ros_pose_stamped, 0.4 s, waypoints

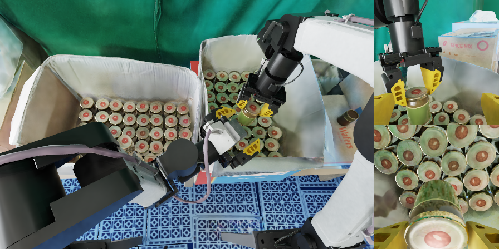R 351 -212 397, -13 14 -98, -41 -91 -8, 49. L 258 -148 464, 52 -86 6, -85 -52 -6, 81. Camera 53 5 888, 46 -5 -89, -5 -100 3
right_pose: {position: {x: 0.3507, y: -0.2117, z: 0.3966}, orientation: {x: -0.974, y: 0.207, z: 0.076, w: 0.057}}
right_gripper: {position: 0.0487}
left_pose: {position: {x: 0.2577, y: -0.1480, z: 0.4635}, orientation: {x: 0.587, y: -0.357, z: 0.644, w: 0.337}}
left_gripper: {position: 0.0807}

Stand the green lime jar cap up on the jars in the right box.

right_pose: {position: {x: 0.3865, y: -0.2155, z: 0.3824}, orientation: {x: -0.985, y: 0.166, z: 0.031, w: 0.018}}
right_gripper: {position: 0.0420}
left_gripper: {position: 0.0804}
